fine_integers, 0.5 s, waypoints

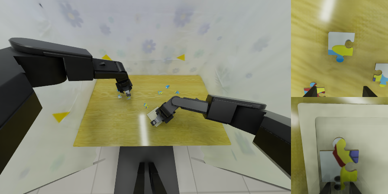R 380 -99 14, 2 2 -100, 79 62 3, 17. L 569 167 63, 0 1 -100, -43 90 1, 42. Base. Camera 218 25 596, 49 -1 -87, 0 -100 1
37977,-9897,1413,13695,28120,411,1687,56926,16735,6287,-6973,30598,152,4162,0,0,0

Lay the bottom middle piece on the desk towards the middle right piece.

37997,-9981,1115,13706,28159,240,233,56930,16697,6391,-6973,30598,152,4263,0,0,-9
